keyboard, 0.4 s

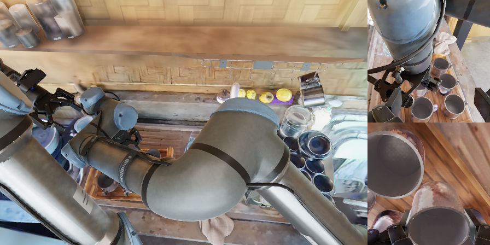R -252 793 404, 19 96 -18, 69 0 73, 68. L -397 575 429, 77 56 -30, -26 -15 -95, 88. Camera 870, -4 82 58, 100 5 0

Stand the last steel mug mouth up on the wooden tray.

R> f12 x27 L> x1
